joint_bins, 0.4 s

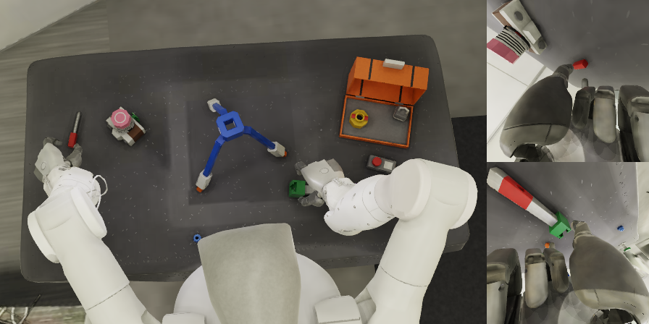R joints 129 -21 -83 124 -48 -44 -23, 361 -159 68, -2 16 -99, -100 8 3, 59, tips -55 -63 199, -52 -131 198, -23 -77 97, -4 -81 91, 15 -88 82. L joints 109 -25 -96 78 38 -38 11, 537 455 47, 48 -16 -86, 29 96 -1, 35, tips -46 75 198, -44 120 197, -21 75 100, -1 76 94, 18 83 84. Camera 75 26 1538, 24 -2 -97, -10 -100 0

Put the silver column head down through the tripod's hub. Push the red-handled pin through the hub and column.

128 128 128 128 128 128 128 164 128 128 128 128 128 128 128 128 128 128 128 128 128 128 128 124 126 132 125 129 123 128 98 128 128 128 128 128 128 128 128 128 128 128 128 128 128 128
